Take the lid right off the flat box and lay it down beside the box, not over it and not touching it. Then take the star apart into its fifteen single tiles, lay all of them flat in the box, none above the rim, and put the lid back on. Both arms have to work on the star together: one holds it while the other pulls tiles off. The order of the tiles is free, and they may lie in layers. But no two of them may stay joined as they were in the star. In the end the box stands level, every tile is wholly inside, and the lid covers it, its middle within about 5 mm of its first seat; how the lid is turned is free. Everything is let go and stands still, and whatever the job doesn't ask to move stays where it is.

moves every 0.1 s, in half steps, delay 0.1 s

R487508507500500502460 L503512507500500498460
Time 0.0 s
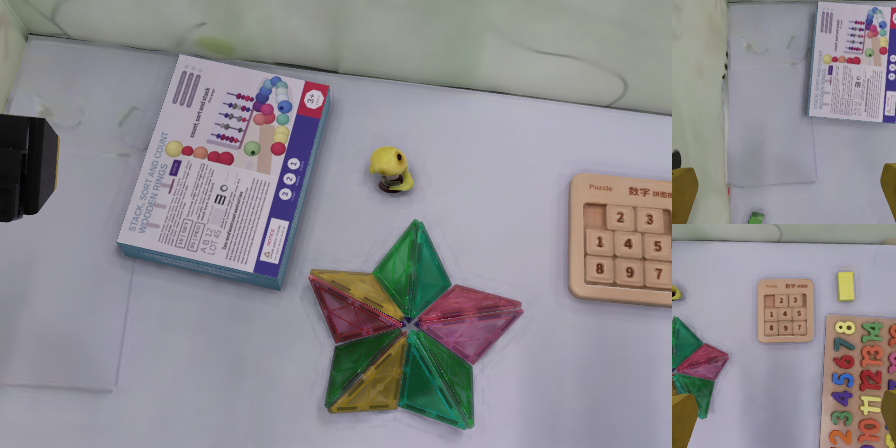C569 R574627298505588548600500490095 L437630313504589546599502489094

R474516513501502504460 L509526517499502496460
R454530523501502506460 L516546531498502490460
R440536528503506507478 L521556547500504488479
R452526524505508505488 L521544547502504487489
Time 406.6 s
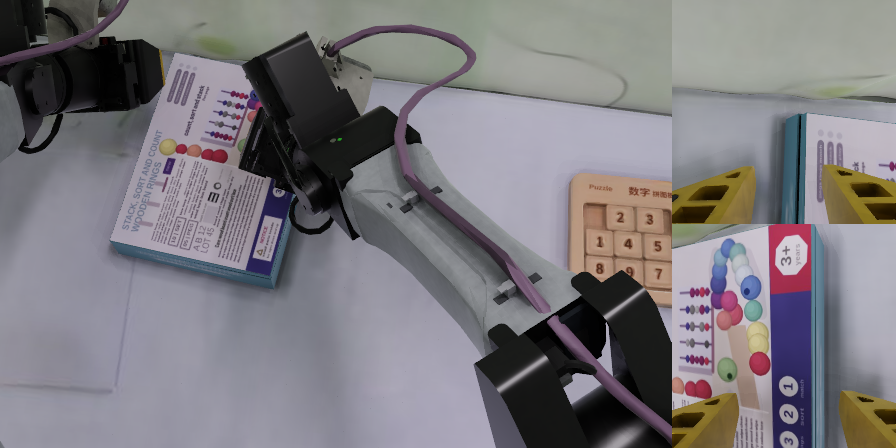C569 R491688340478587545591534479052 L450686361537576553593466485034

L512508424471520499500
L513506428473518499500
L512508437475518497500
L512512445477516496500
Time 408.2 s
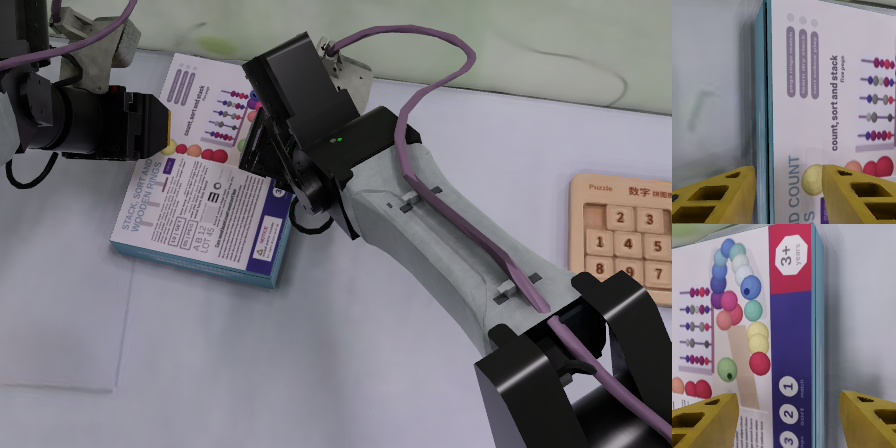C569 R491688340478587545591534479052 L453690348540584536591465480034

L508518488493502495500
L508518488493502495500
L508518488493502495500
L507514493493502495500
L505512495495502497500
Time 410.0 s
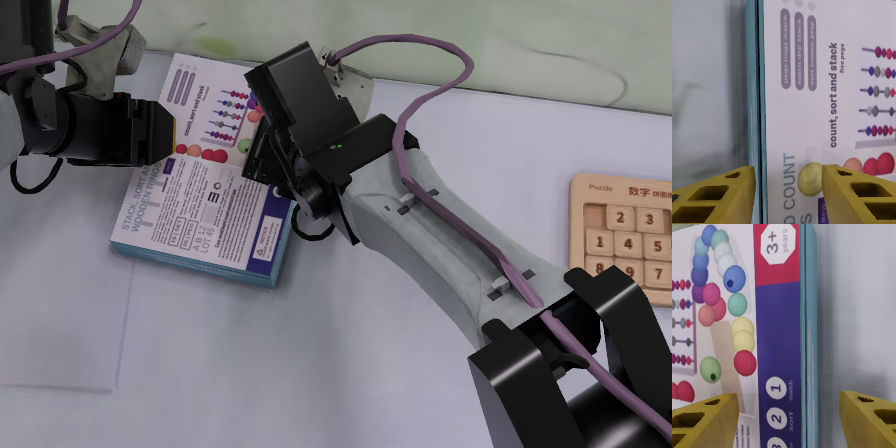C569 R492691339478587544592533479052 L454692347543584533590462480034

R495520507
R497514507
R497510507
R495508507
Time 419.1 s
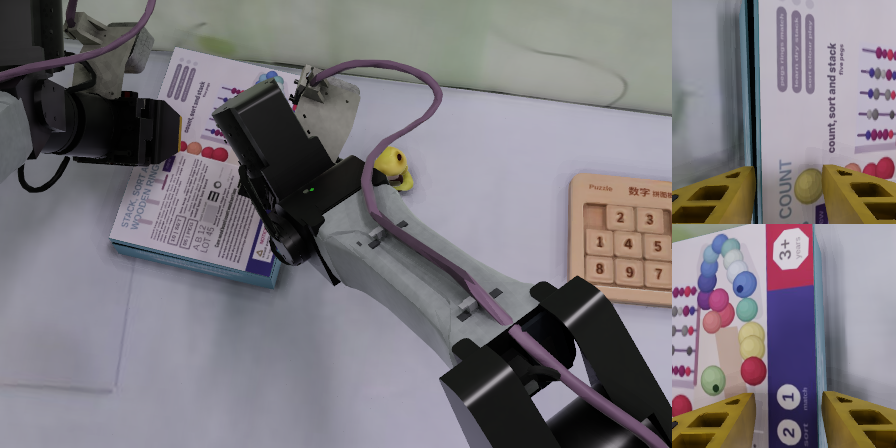C569 R490692340487581558593531478034 L455690347541584535591465478034

R455426488507492517500 L525456471496508489500
R453434466508492519500 L520470447496508489500
R451434448508492519500 L517482429494506489500
R450430441510492520500 L513490418490506490500
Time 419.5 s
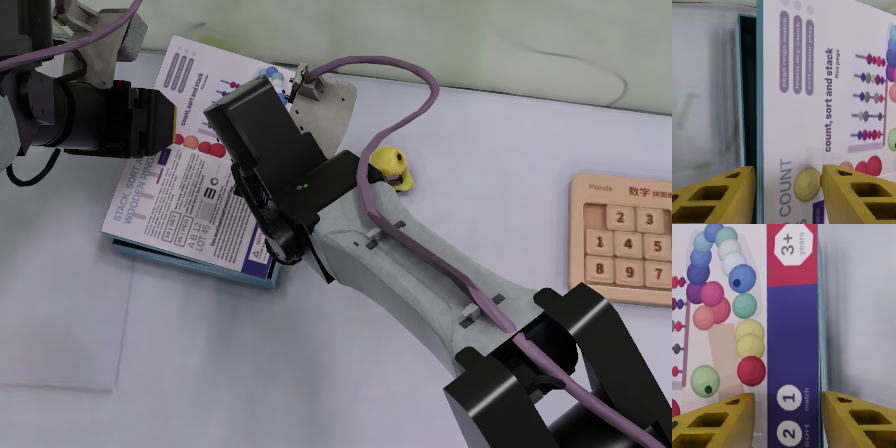C569 R489690337488582556593529478034 L455684345541584537591466477034

R448428441510494522500 L509494419490506490500
R448430441511496524500 L508498417492508489500
R449434437511496524500 L507502409492508489500
R448438433511498524500 L506504403492508489500
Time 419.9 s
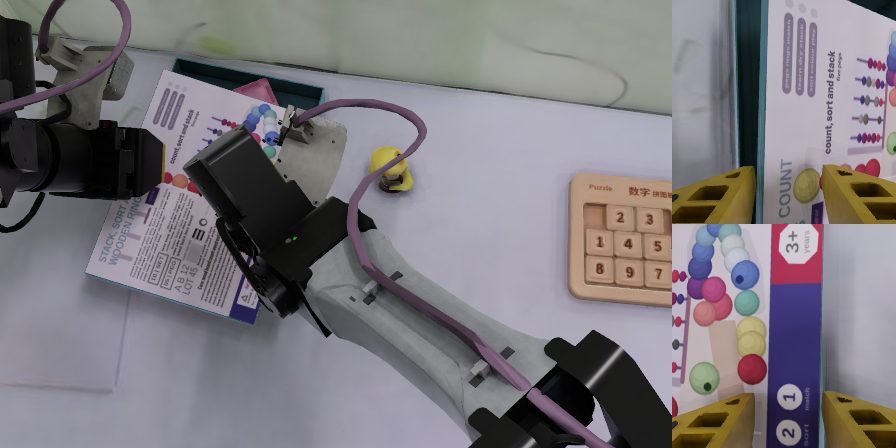C569 R487689325487583555594528479034 L453683334540584537592466479034

R450438430511498524500 L507502401491510487500
R450438430511500524500 L507502401491510487500
R451440428511500524500 L509502398489510488500
R453442428511502524500 L510502396489510486500
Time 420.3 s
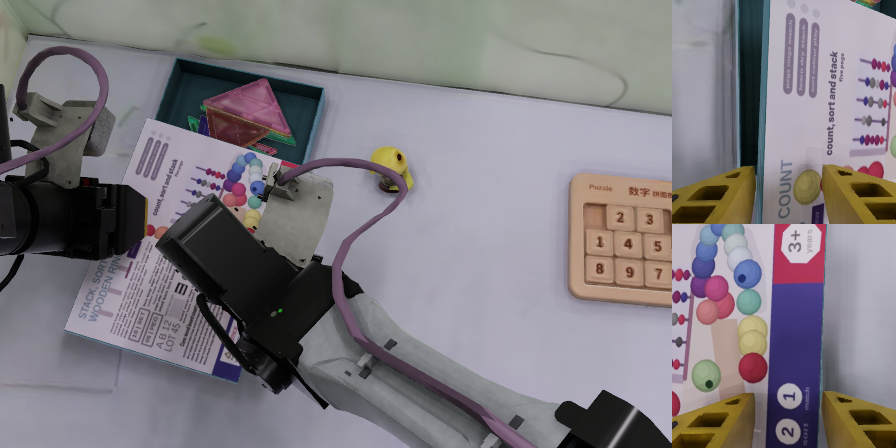C569 R484688312486583554594529480034 L450683321538585537592467480034

R455444427509502525500 L512502394489510484500
R458446429509504523500 L511504392489510484500
R460448432507504523500 L514504393488510482500
R463450434507506523500 L517504397488510482500
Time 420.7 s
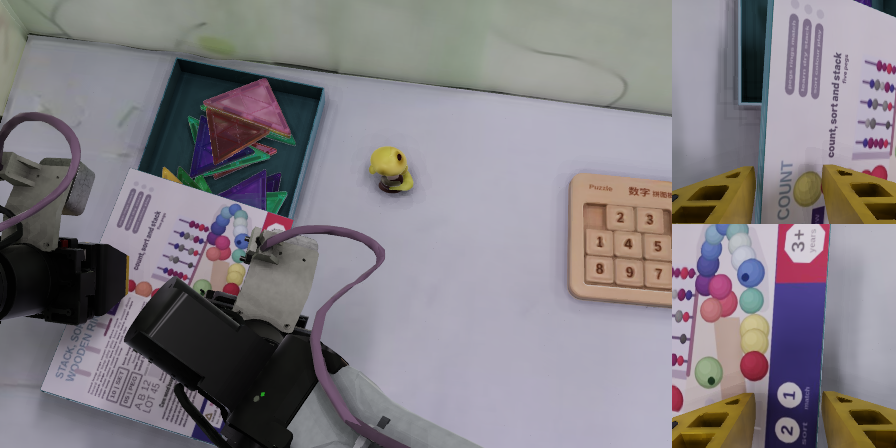C569 R481687298484583554594530482034 L447683307536585538593469481034

R465462437507506523500 L521512400486510480500
R466472441506508521500 L524522402486512480500
R468490449506508521500 L525538410486512480500
R467502457506508521500 L525550418486512480500
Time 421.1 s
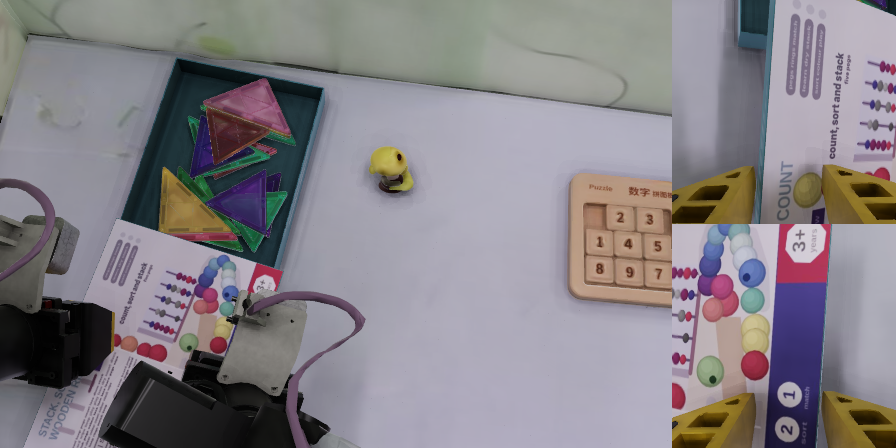C569 R478688285484583554594530482034 L445685295536586537593469481034

R468510472507508523500 L528554433488510480500
R465516486507508523500 L527552448492510479500
R464512503507506523500 L528540466496510480500
R461506510509506523500 L529528480499508482500
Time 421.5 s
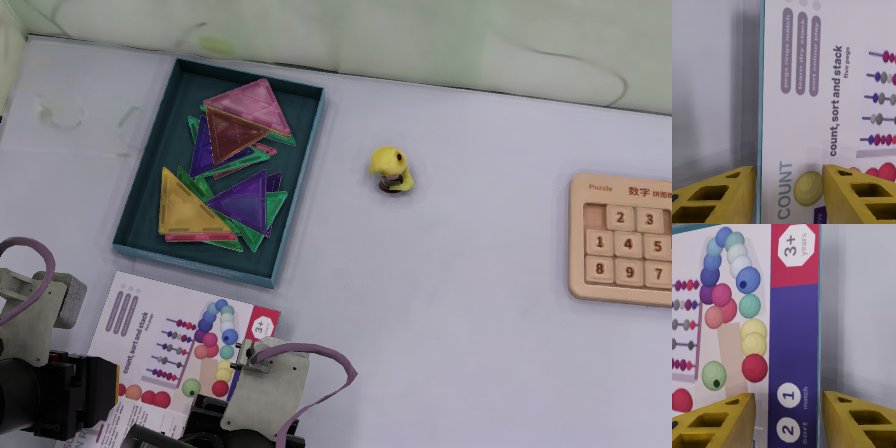C569 R479696278485583553593530480034 L444695285537587532593467482034

R464496513509504523500 L527520491499508484500
R468496512508504519500 L523518493499506484500
R473494509507502515500 L521514494499506484500
R481494508507502513500 L518510497499504486500
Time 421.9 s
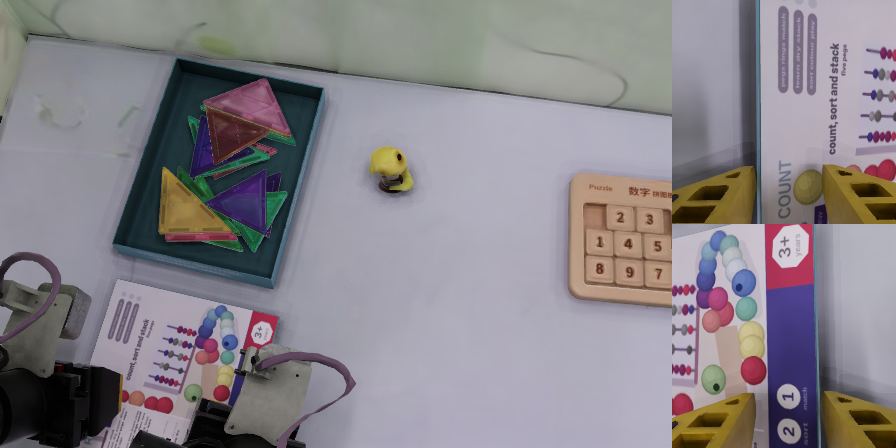C569 R479699278484583554593532479034 L444699286537587534593468481034

R489494506504502509500 L514504497500504488500
R495494505503502506500 L510502500500504490500
R501494504502504502500 L505500503500504492500
R511498504502504500500 L499500506501502494500
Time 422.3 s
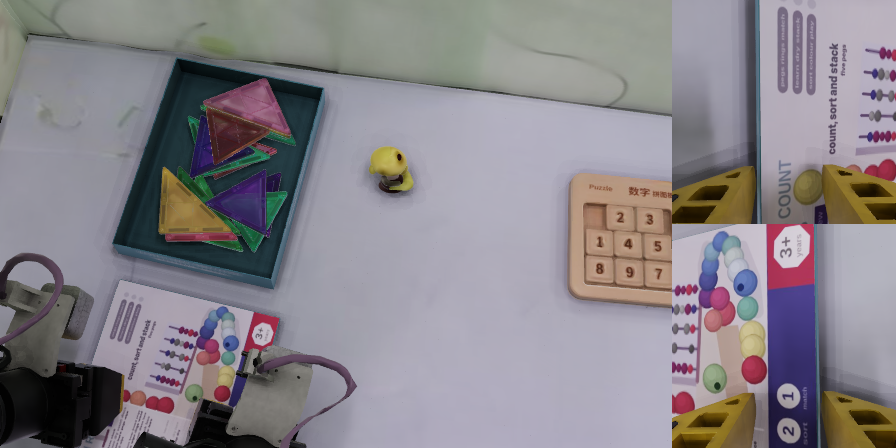C569 R479700278483582554592533479034 L444700286537587533593468480034

R515496503 L492496510501502494500
R521494502 L487492515503502493500
R515474503 L489474516503502493500
R511456502 L493454518505504495500
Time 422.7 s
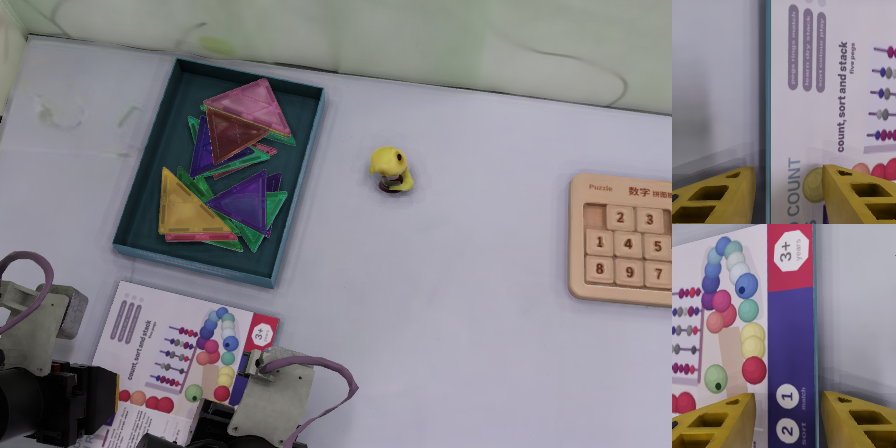C569 R479700279483582555592533479034 L442700287537587533593467481034

R511440502 L502440508503504493500
R509422506 L509434496500504492500
R505434507 L514452489496504491500
R507454505 L514472487494502491500
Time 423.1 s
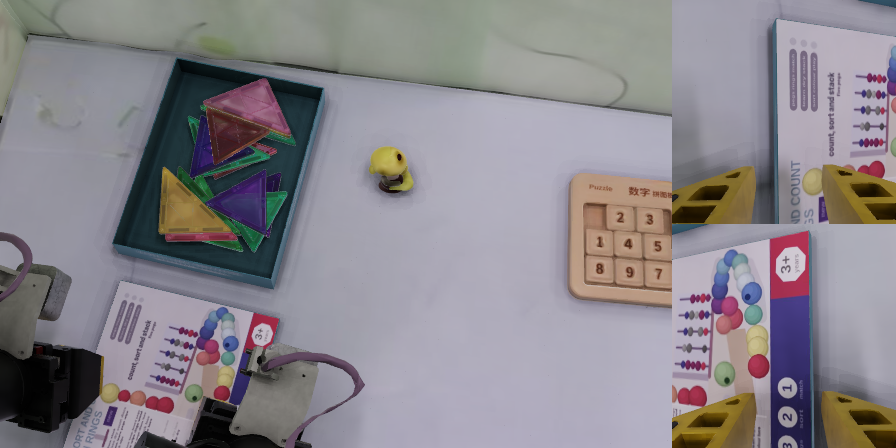C569 R480695278484582555592533479034 L441692289536586536593470479034

R507474503 L514490487494502489500
R507478503 L511492492496502491500
R503476506 L509492496497502493500
R499476506 L508492498498502492500
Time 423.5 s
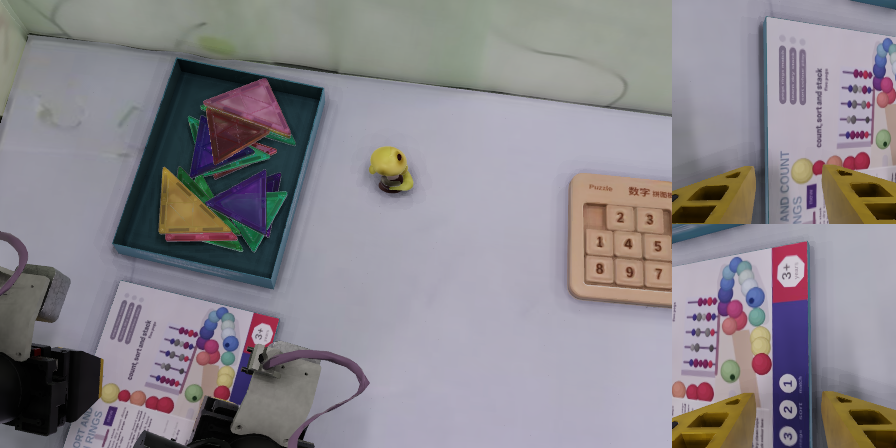C569 R481693278485583554593531479034 L442691288537586534593468480034

R497480507 L506492501499502494500
R499490504 L504494501
hold
hold
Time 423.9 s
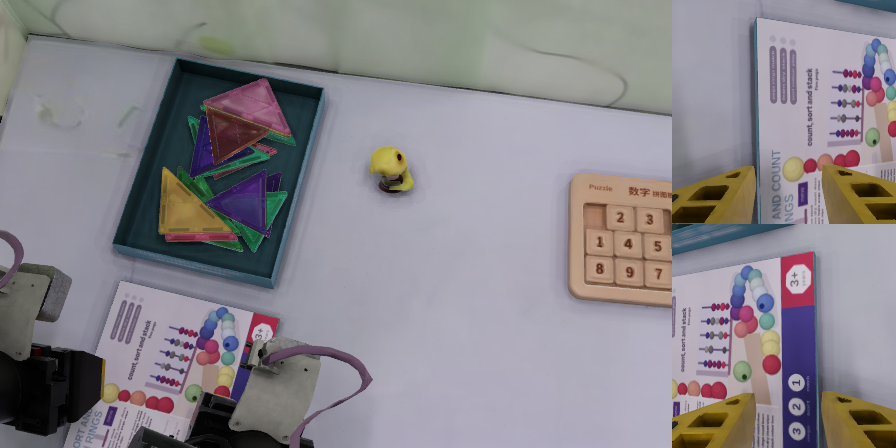C569 R481691278484582555592533479034 L443690288540585534591465479034

hold
hold
hold
L499500516501504504518
L502500530502508508518
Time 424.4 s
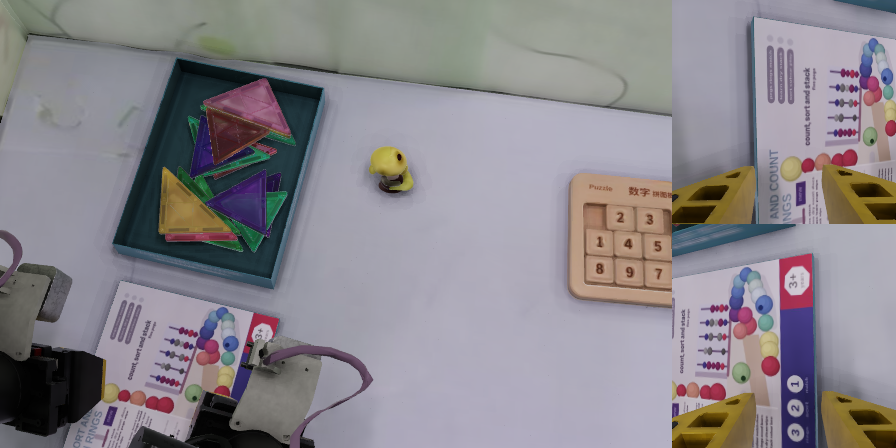C569 R481691279484582555592532478034 L443690288541585533591465479038

L507498558503512516510
L511498579506516521500
L501500567506508521500
L500500573507506523500
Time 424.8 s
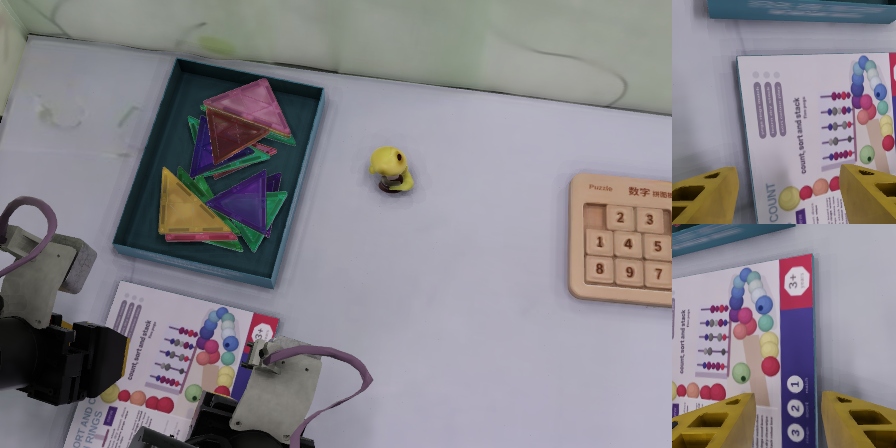C569 R481690279484582555592532478034 L446689296541587529589469467052

L505500577507508525500
L511500589506512529500
L514498595508512531500
L516498595508512531500
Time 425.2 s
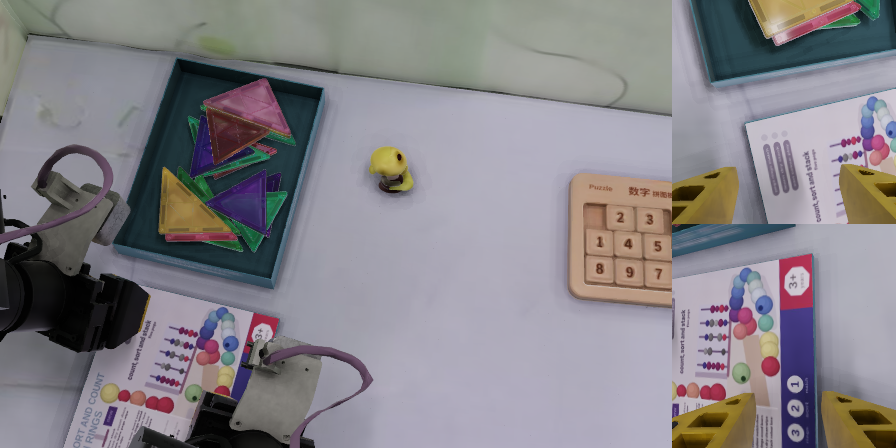C569 R481690279484582555592532478034 L449689306536589527588477460052

L518498594510512531500
L507500568509506525500
L511500565507506525500
L517500566507508527500
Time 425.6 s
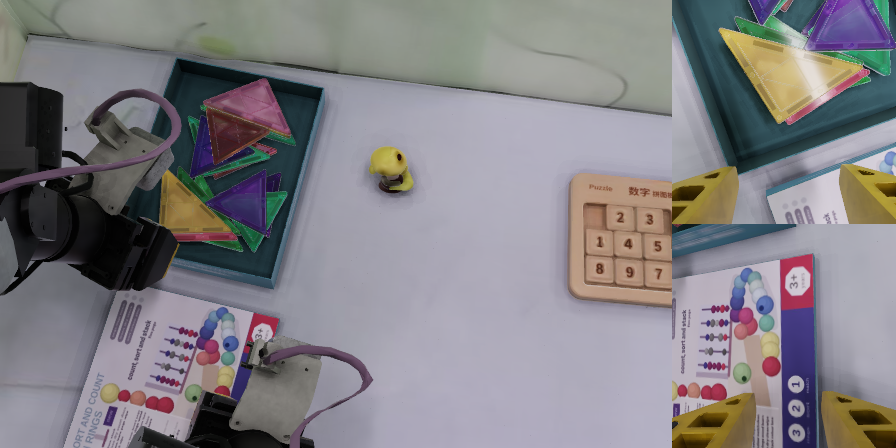C569 R481690279484582555592533478034 L453688319529592527586488450052

L530498582506514529500
L521502557505510524500
L519502555505510526500
L523504555503512528500
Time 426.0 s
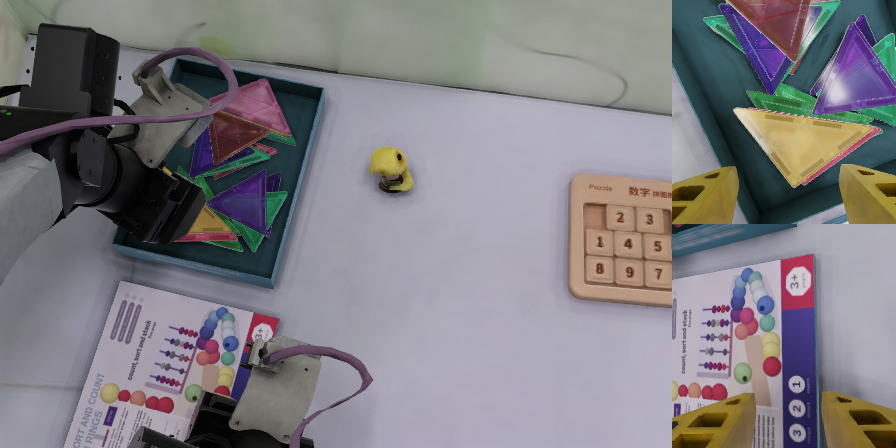C569 R481690279484582555592533478034 L459687330522594527582497443052

L536504570504516530500
L526504552505512526500
L525506544503512526500
L525508542503514528500
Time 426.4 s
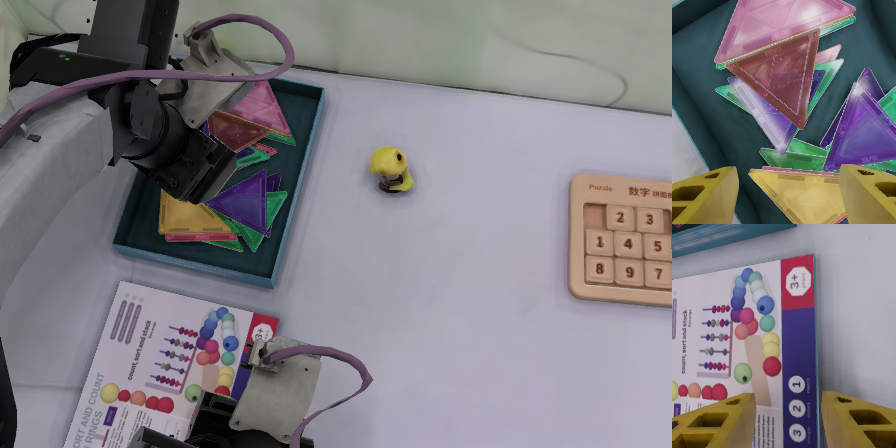C569 R481690279484582555592533478034 L465686340516595528577505437052

L533508553503516528500
L526510538503512524500
L518512527502508522500
L510512520502506520500
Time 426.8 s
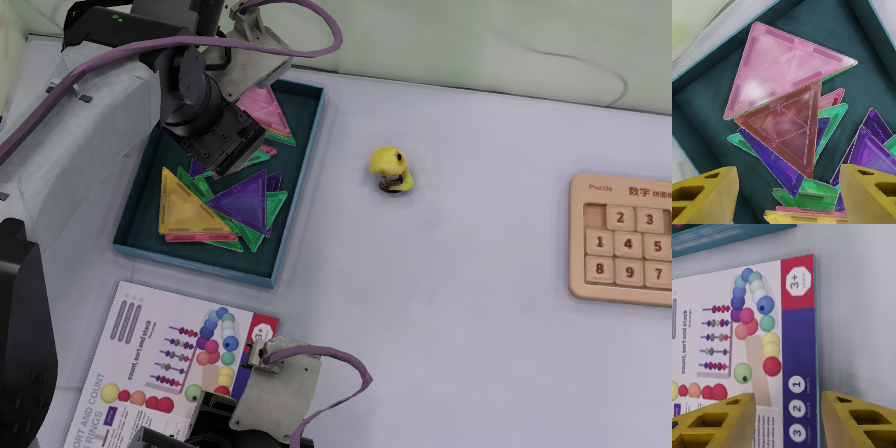C569 R481690279484582555592533478034 L471686347510595528571513431052

L515514524502508520500
L516514521501508518500
L514514518501506518500
L506512509501502514500
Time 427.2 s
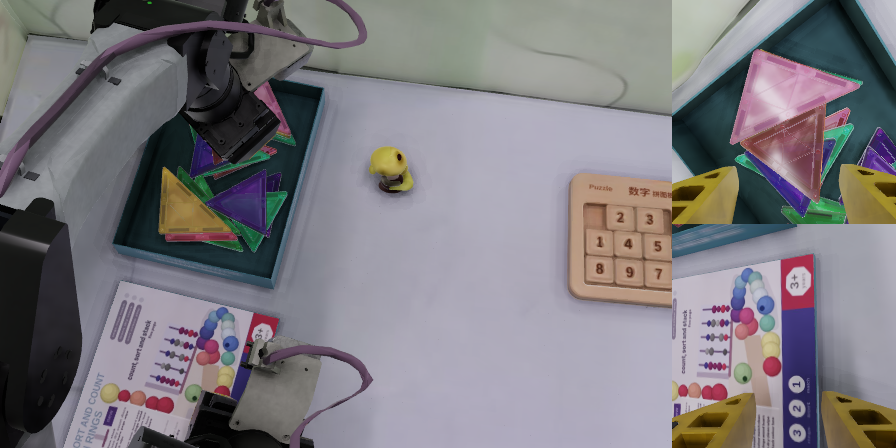C569 R481690279484582555592533478034 L475687351507596528567517428052

L503512507503502514500
L502516508503502514500
L506520511503504514500
L509522515503504514500
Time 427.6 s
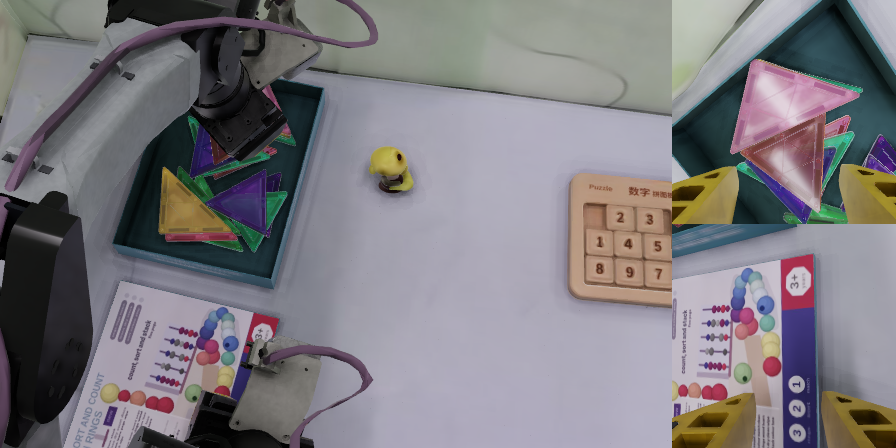C569 R481690279484582555592533478034 L476688352505596528565518427052

L509518513502504512500
L504512509502502512500
L501508506504500509500
L499508504504500509500
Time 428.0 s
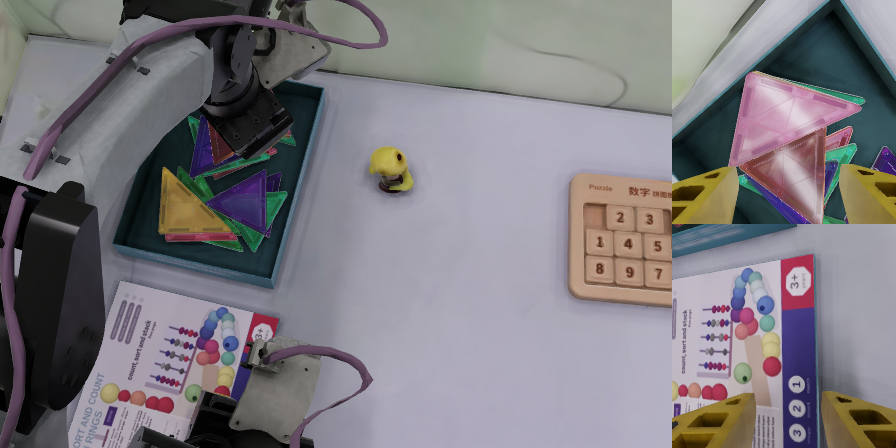C569 R481690279484582555592533478034 L477689353504596528563519425052

L498510502502500508500
L500510502502500508500
L500508502502500508500
L500506502
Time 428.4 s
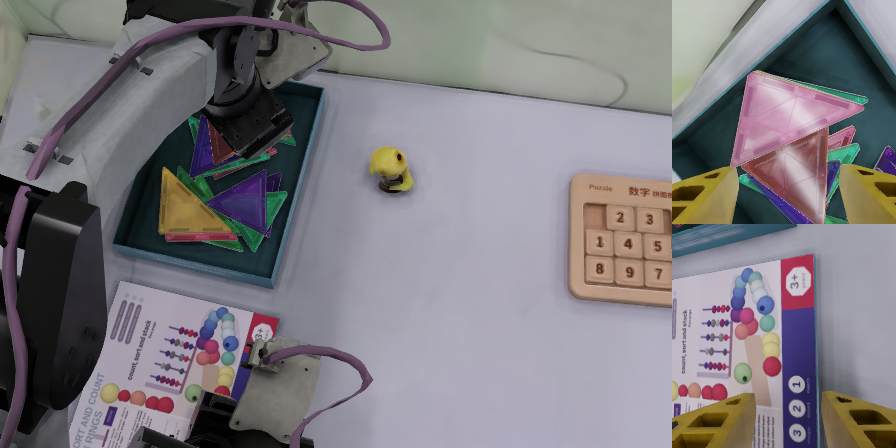C569 R481690279484582555592533478034 L477690353502596528563521425052

L498502502
L499500504
hold
hold
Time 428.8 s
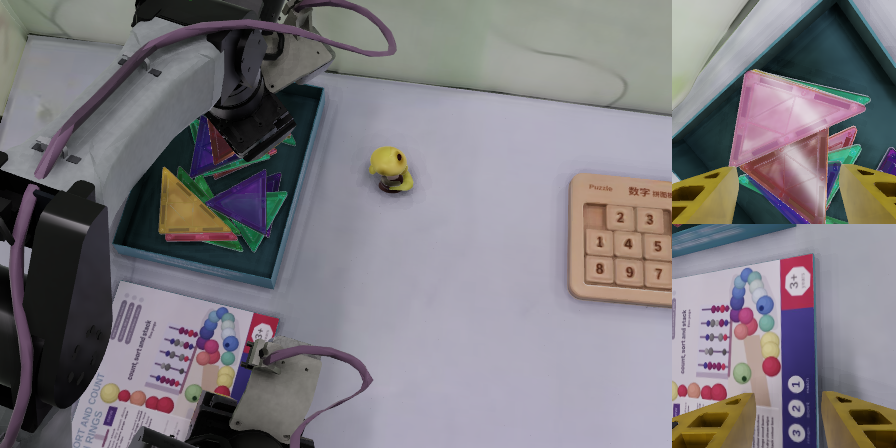C569 R481690279484582555592533478034 L477690353499596529562523425052

hold
L499508506502500498505
L500516510502500498505
L500522508
L499526504
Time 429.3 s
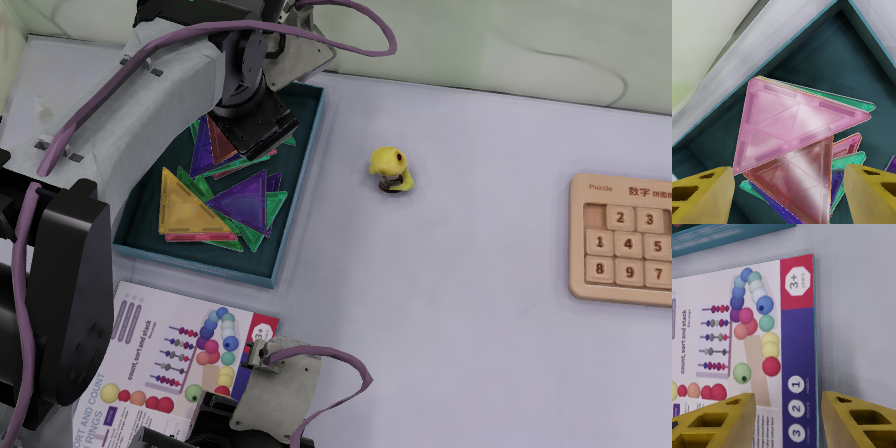C569 R481690279484582555592533478034 L477691355500595530562524425056

L498526498
L497524494
L497526493
L496528491
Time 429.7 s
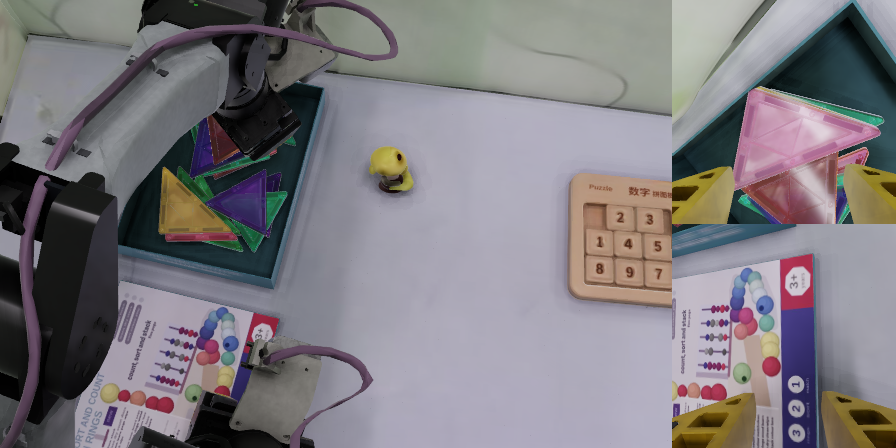C569 R481690279484582555592533478034 L478693356500595531562524426056

L496528491
L496526489
L496520491
L496516491
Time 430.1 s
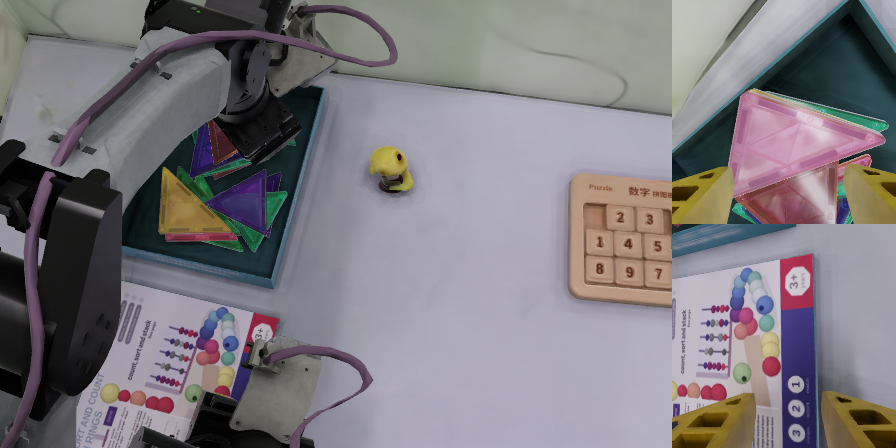C569 R481690279484582555592533478034 L478696356500595531562524426056

L496514491
L496514489
L496514489
L496512491
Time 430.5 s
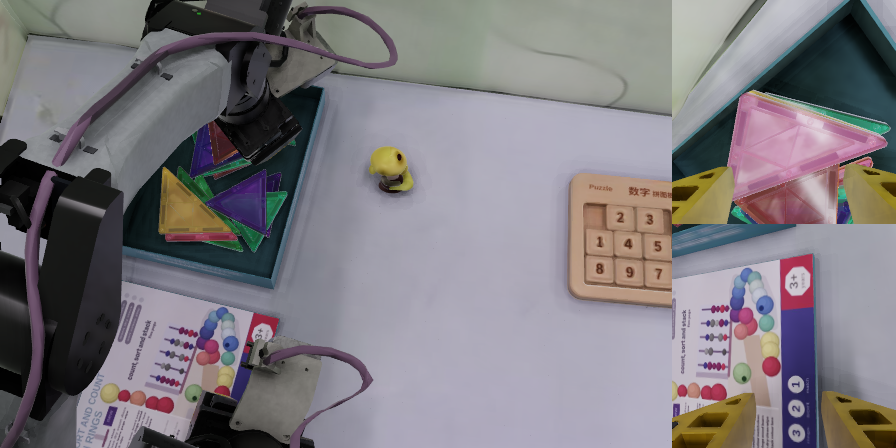C569 R481690279484582555592533478034 L478696355500595531562524425056

L497506494
L497504496
hold
hold
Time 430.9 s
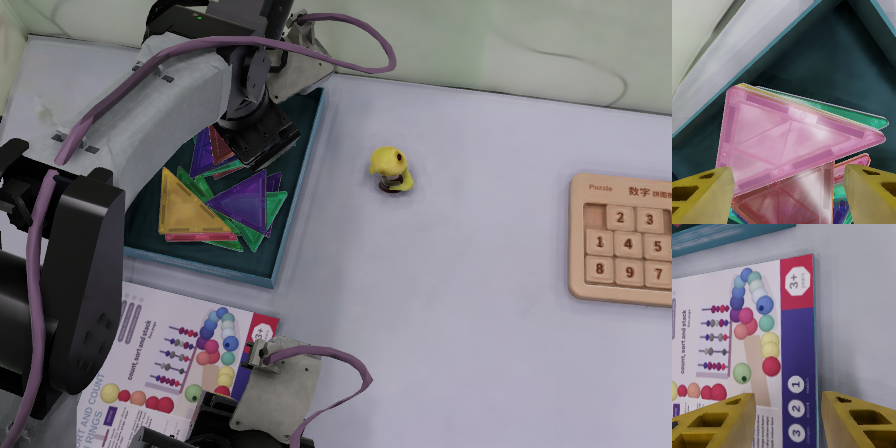C569 R481690279484582555592533478034 L477697355500595530562523425056

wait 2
L497498505502500498500
L496496509503502495500
L489496506503490495500
L486494503503478495500
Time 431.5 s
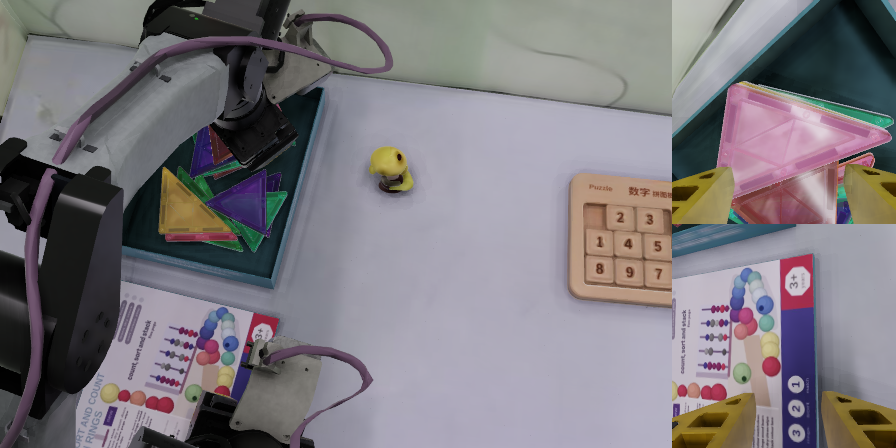C569 R481691279484582555592533478034 L476698355500595530562523425056

L485492499502466498500
L483488497502460498500
L478486494502456500500
L476484492500454502500
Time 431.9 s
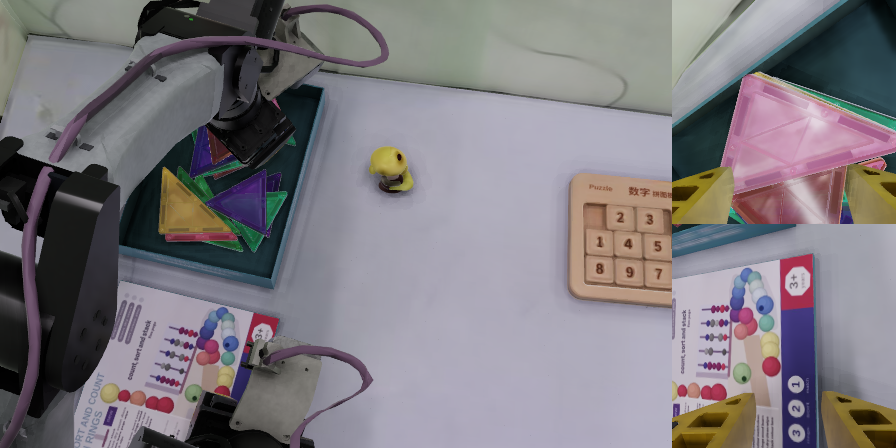C569 R481691279484582555592533478034 L475698355498595530573522435056

L478484492500464502500
L480482492500466502500
L480482492502468502500
L478480492502474502500
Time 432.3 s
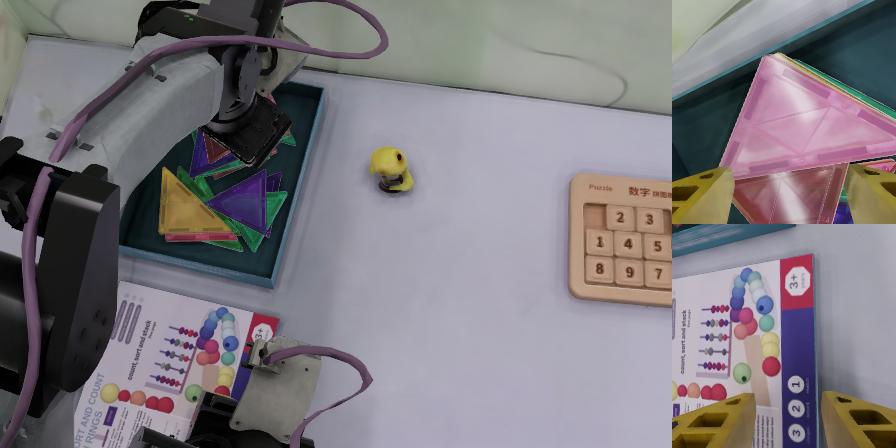C569 R481691279484582555592533478034 L473698354494595529582522446056

L478480494503482504500
L480480494501488504500
L483480495501490504500
L485480495501492504500
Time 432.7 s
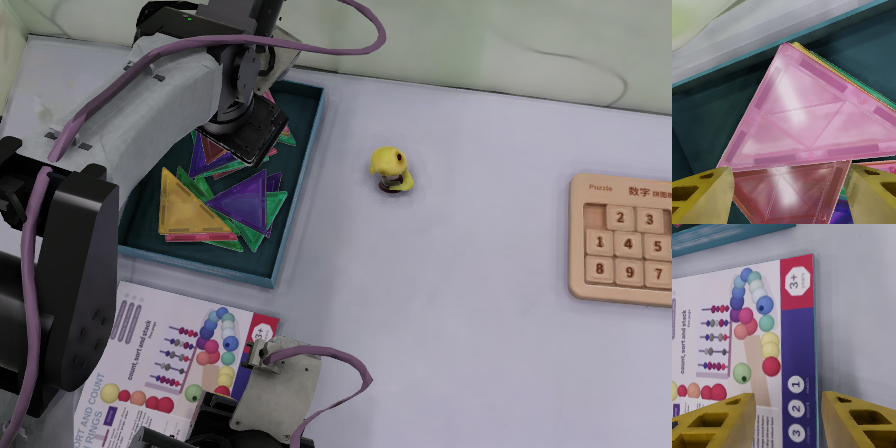C569 R481691279484582555592533478034 L472698354493595529584521450056

L487480494503492504500
L487480494503494504500
L487480494501494504500
L489480494501494504500
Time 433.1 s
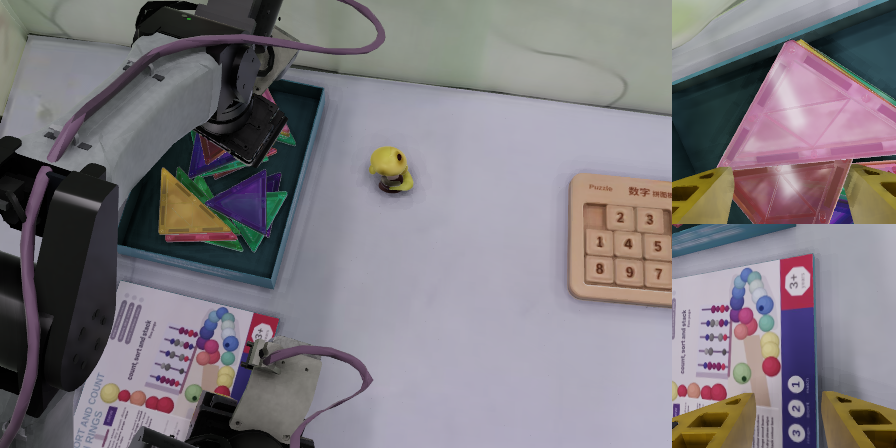C569 R481691279484582555592533478034 L471698354492595529585522451056

L491482498
L496482501
L501486504
L503492506
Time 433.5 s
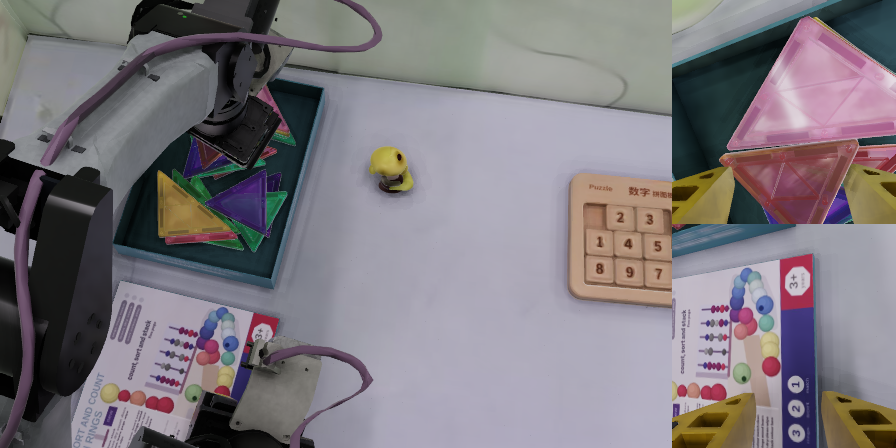C569 R481691279484582555592533478034 L470697353489596528585523453056

L503496507
L505498507
L505498507
L505498507
L503498507
L503498507
L503498506
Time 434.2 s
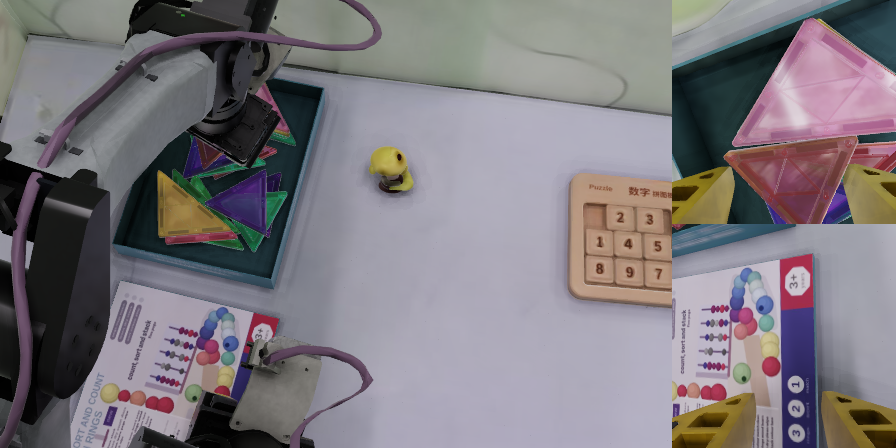C569 R481691279484582555592533478034 L470696353489595528585524454056

L503500504
hold
hold
hold
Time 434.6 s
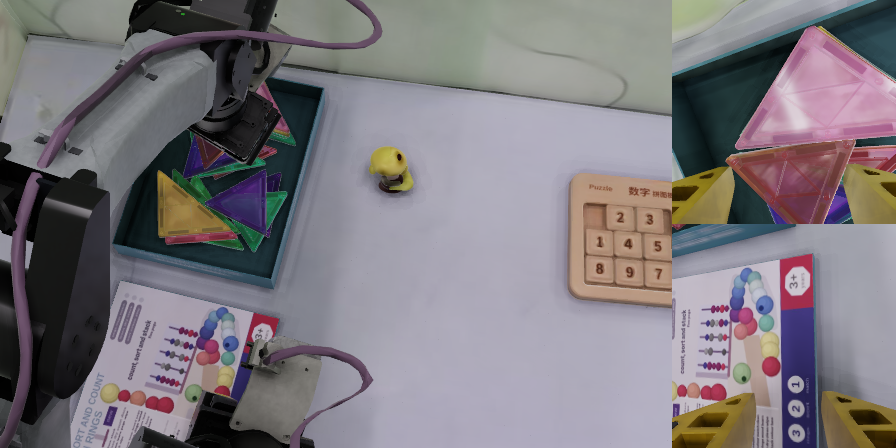C569 R481691279484582555592533478034 L470696353489595529585524454056

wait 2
L504500497
L506498497
L503496495495510495507
L499494496488518490507
L495494495483524487509
L492498491479528486505
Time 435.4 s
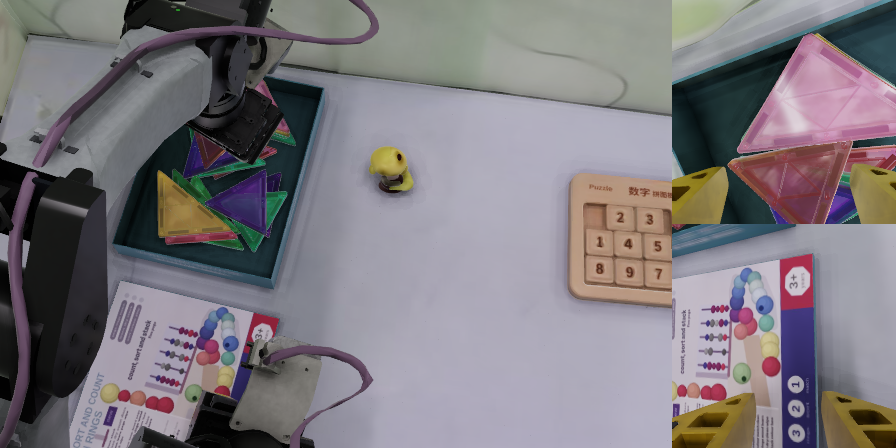C569 R481691279484582555592533478034 L470695354493596529585521451064

L495510483475530485507
L497522476471534485500
L499532472469536486500
L498542470467536486500
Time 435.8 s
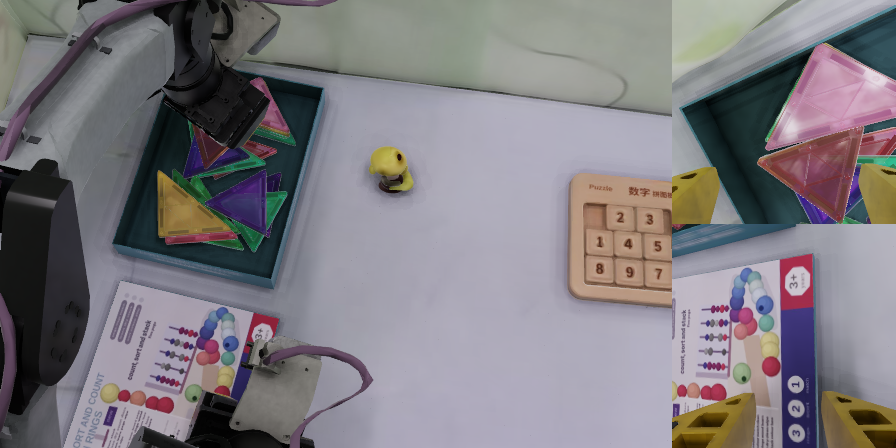C569 R481691279484582555592533478034 L468690356503597525580512441072

L502542469471528489500
L506536470476520492500
L509530472481512496500
L510528476485508497500
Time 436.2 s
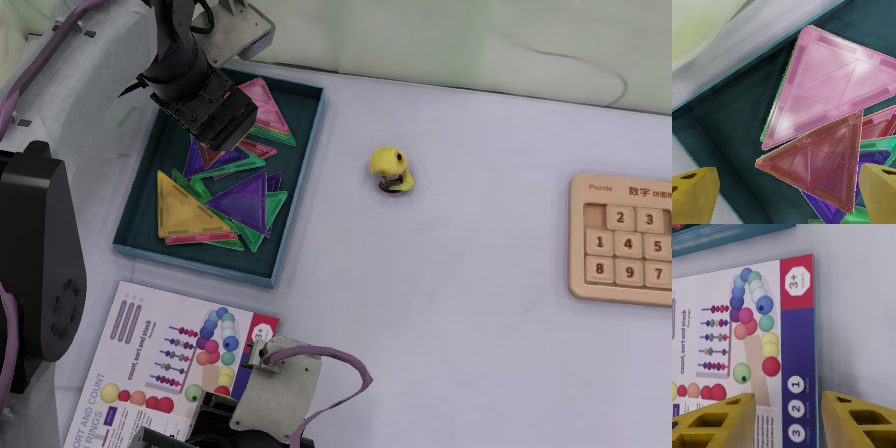C569 R481691279484582555592533478034 L467692355510598516573504432072

L506530478485506499500
L506530478485506499500
L504528481488504500500
L504516487492502500500
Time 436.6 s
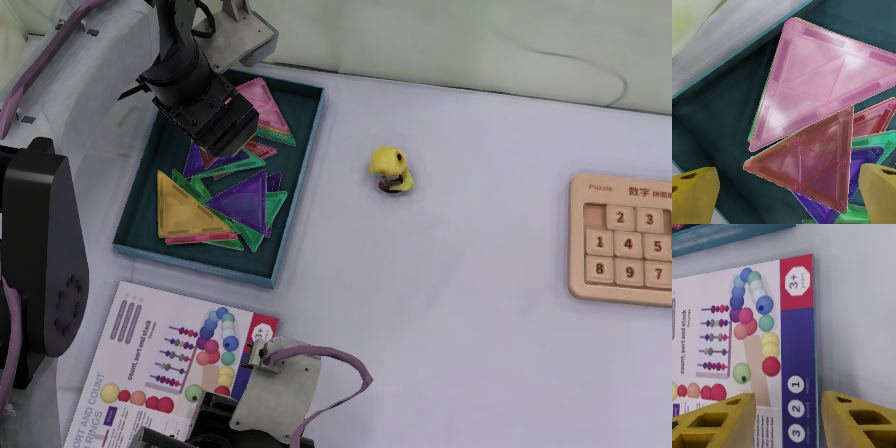C569 R481691279484582555592533478034 L467694354511599512572501430072

L503506493
hold
hold
hold
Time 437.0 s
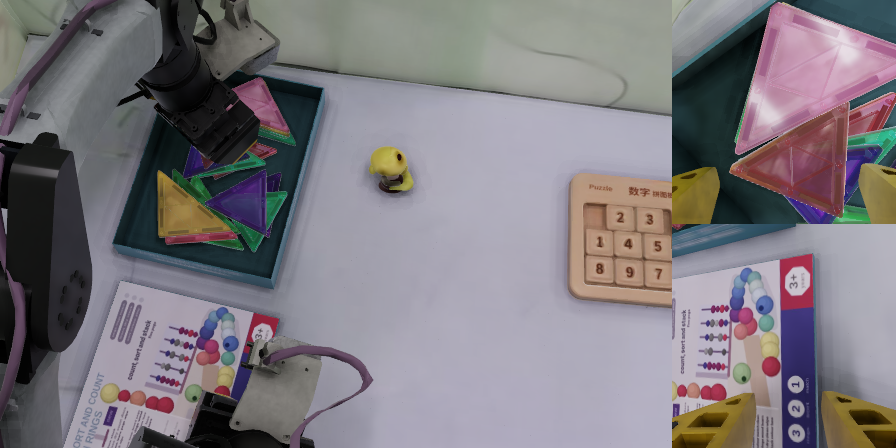C569 R481691279484582555592533478034 L467696353511599510571499430072

L500504498500502500500
L502506498
L502510498
L502516498
L500516498
L500516500
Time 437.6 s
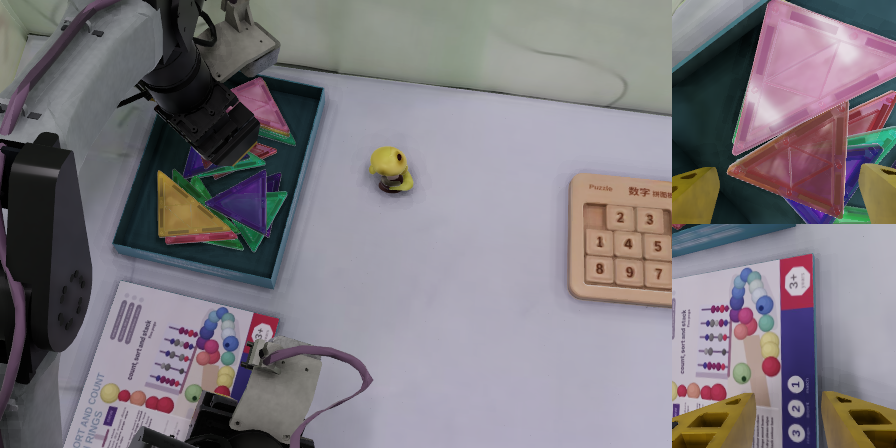C569 R481691279484582555592533478034 L467696352511599510571499430072

L500512502
L500510502
L500510500
L500510500
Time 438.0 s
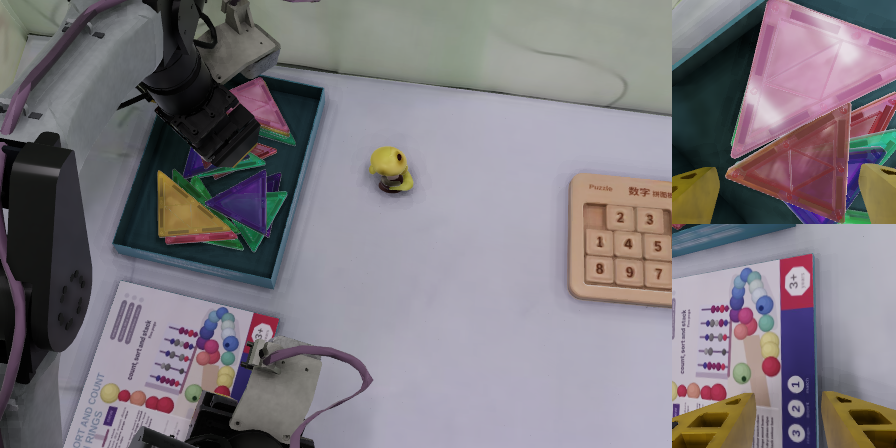C569 R481691279484582555592533478034 L467697353511599510571499430072

L500508500
hold
hold
hold
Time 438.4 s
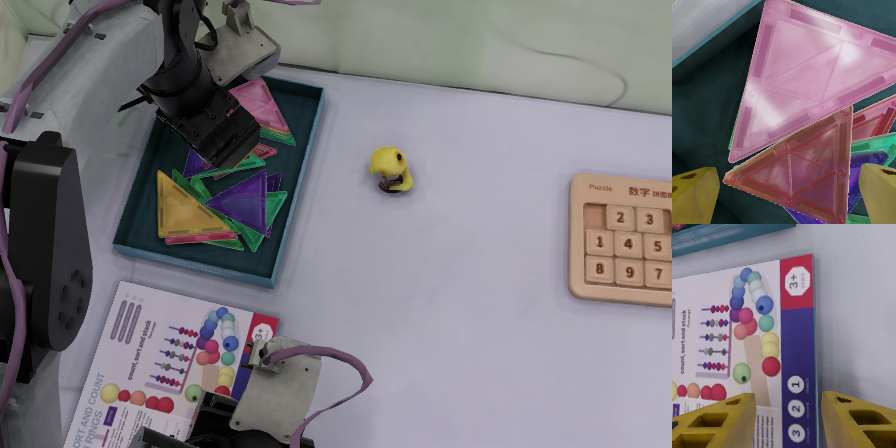C569 R481691279484582555592533478034 L467698353512599510571499429072

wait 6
L498502498500500502494
L497502496500500502494
L497502496500500502490
L495498497500500502493
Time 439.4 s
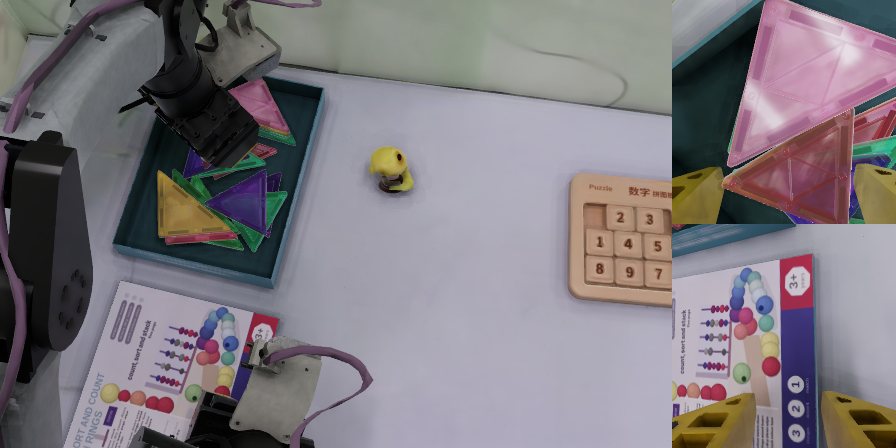C569 R481691279484582555592533478034 L467698353512599510571499429065

L496496499
L496496499
L496496499
L498496498
L498496498
L498496498
L496496499
L496496499
L498496498
hold
L498496498
L498498498
hold
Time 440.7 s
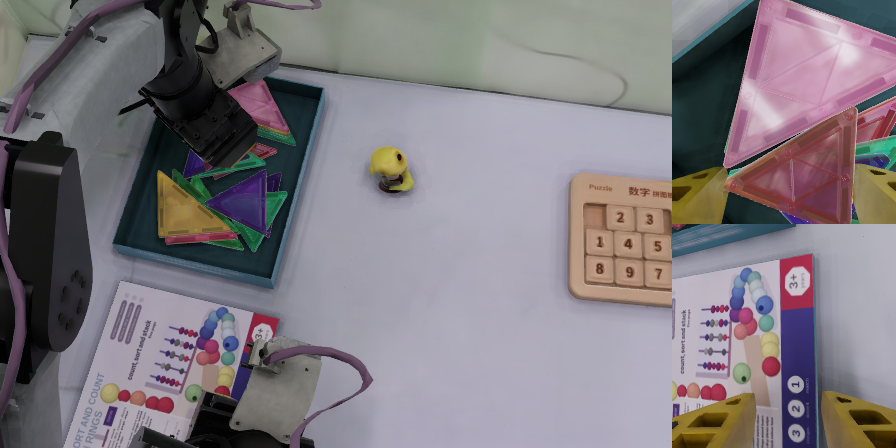C569 R481691279484582555592533478034 L468698352512599510571499429061

hold
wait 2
L500494500
L500492500
L500492498500504498500
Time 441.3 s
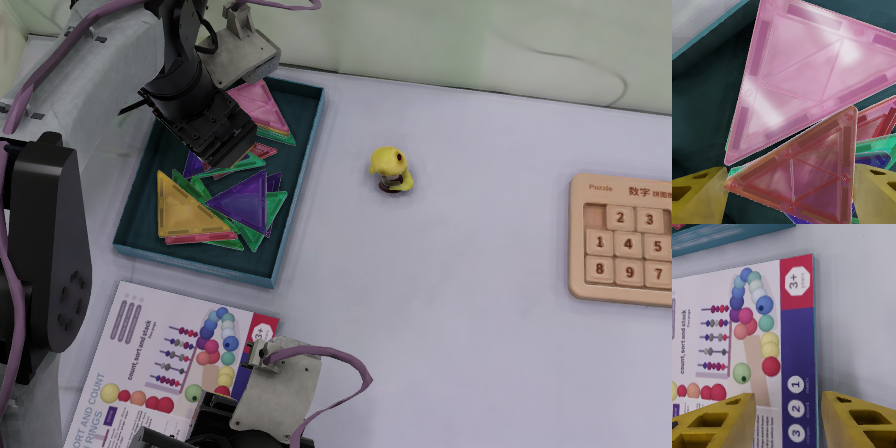C569 R481691279484582555592533478034 L467698352511599510571499429061

L502490498500508498500
L503490493500518498500
L506490491500526498500
L508492486499532496500
